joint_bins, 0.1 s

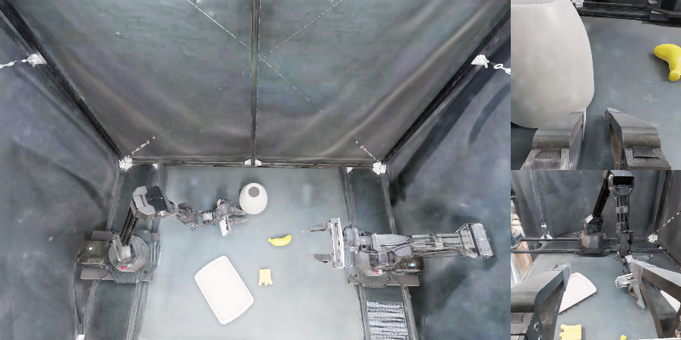R joints 1 -55 67 0 -13 -1, 0 -170 310, 0 100 1, 100 0 2, 63. L joints 30 30 47 17 -56 -4, 175 34 14, 21 -90 -38, -97 -24 2, 20. Camera -217 0 1250, 45 -1 -89, 2 -100 2

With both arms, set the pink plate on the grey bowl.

128 128 128 128 128 128 255 129 115 133 132 145 123 120
